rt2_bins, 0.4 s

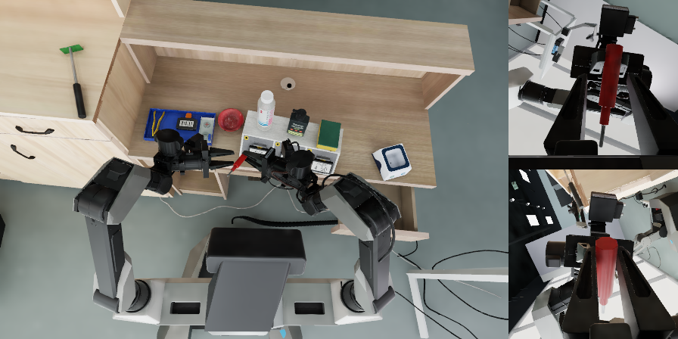R 363 2 253, 49 85 -18, -35 0 -94, 15. L 357 49 251, 13 -98 -15, 45 -8 89, 33. Camera 54 -10 1018, 33 -1 -94, 0 -100 1

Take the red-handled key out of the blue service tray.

0 128 128 128 68 42 161 255 136 123 124 161 174 128 174
